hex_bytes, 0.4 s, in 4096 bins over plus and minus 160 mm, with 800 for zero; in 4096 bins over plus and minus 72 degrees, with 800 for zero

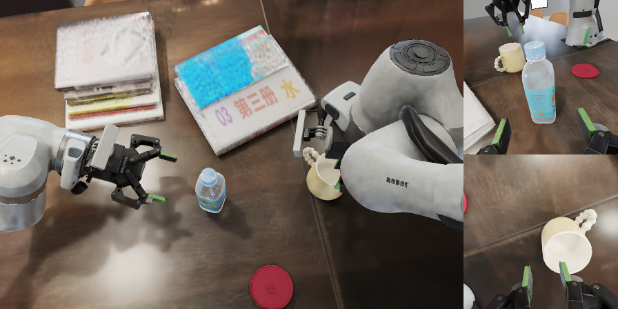R 218 709 262, -2 100 -8, 11 8 99, 41. L -124 743 265, 94 27 -19, -19 -1 -98, 88. Camera 848, 0 92 40, 100 0 0

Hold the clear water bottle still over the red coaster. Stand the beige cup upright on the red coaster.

8148038218077FB7F38657E37EE8307F181580E000
